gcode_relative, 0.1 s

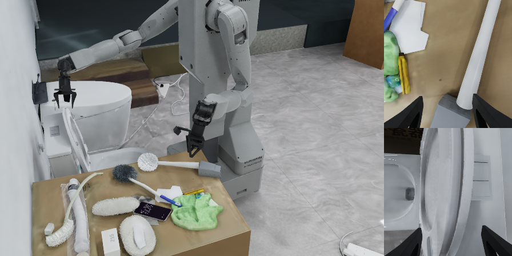R 777 -138 805, 22 48 -85, 98 -12 18, 64. L 353 464 761, 39 12 -91, -34 -90 -26, 53. Base. Head 9 58. Camera 971 1653 1814, -38 -73 -56, -89 47 0

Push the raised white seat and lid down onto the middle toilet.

T1 G91 G1 X0.9 Y2.0 Z-4.3 A0.0 B0.0 C0.0 S65.4
T2 G91 G1 X-2.8 Y20.9 Z6.2 A-1.9 B-1.6 C0.5 S54.6
